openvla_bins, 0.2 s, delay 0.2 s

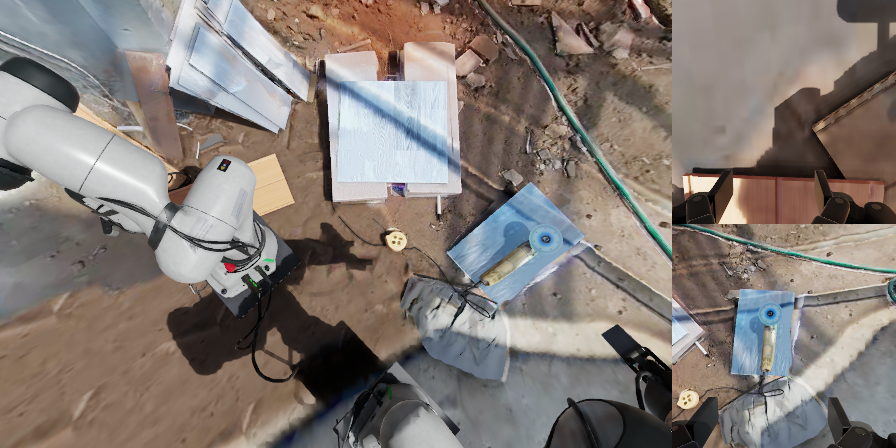R 469 202 511, 37 -12 92, 68 71 -18, 90. L -640 -11 1175, 1 25 97, -39 -89 23, 70. Camera 1199, 0 -24 -97

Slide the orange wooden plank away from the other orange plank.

128 128 128 128 128 128 255 128 128 128 127 128 128 201
